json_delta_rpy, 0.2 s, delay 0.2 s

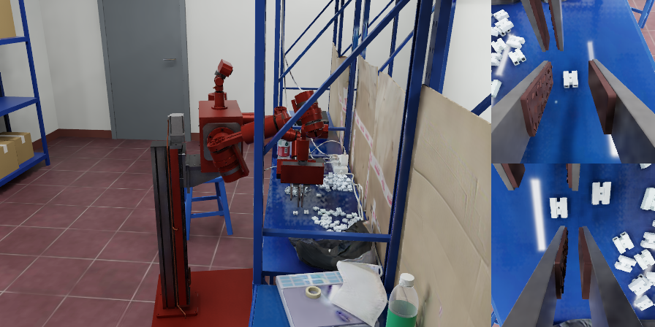R 353 -234 57, -1 1 -100, 98 -20 -1, 8. L 345 -180 62, -16 -78 -61, -98 20 0, 28. Base. Camera -23 -1785 804, 10 93 -34, 99 -10 0

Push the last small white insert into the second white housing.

{"done": true}
